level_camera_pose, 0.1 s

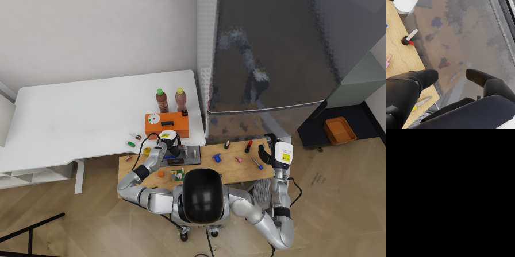R 327 900 402, -40 51 76, 33 -69 64, 43, tips -19 95 190, -20 151 199, -18 101 111, -38 101 107, -57 105 101. L -84 1070 442, 50 87 -6, 3 6 100, 29, tips 10 98 191, 12 143 195, 12 102 112, 31 108 109, 50 113 101. Camera 1120, -1 89 46, 100 1 0
R582725351460551576533431564043t500500500i500500500m500500500r500500500l500500500 L479768361550587494503506600029t500500500i500500500m500500500r500500500l500500500

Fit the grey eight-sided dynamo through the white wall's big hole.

R582725351460551576533431564050t500501500 L479770361549587493503506600000
